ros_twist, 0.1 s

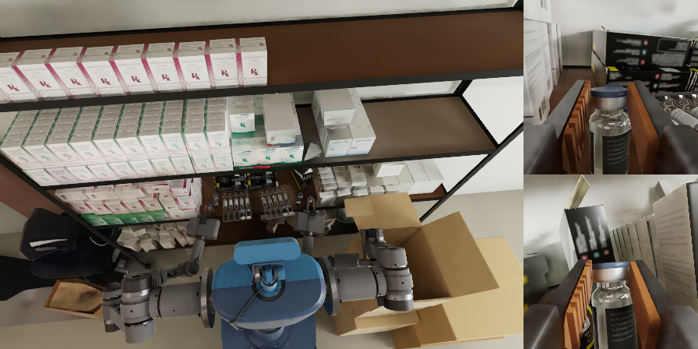R 450 -253 84, 95 -21 23, -16 -96 -22, 20. L 467 241 76, 97 -23 2, -23 -97 8, 19. Camera -175 25 1278, 56 -4 -83, -9 -100 -1

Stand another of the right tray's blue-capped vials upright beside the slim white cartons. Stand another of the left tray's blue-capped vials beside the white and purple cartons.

right_twist: {linear: {x: 0.003, y: -0.033, z: -0.049}, angular: {x: -0.38, y: -0.32, z: 0.01}}
right_gripper: {position: 0.015}
left_twist: {linear: {x: 0.014, y: 0.026, z: -0.024}, angular: {x: 0.04, y: -0.45, z: 0.04}}
left_gripper: {position: 0.015}
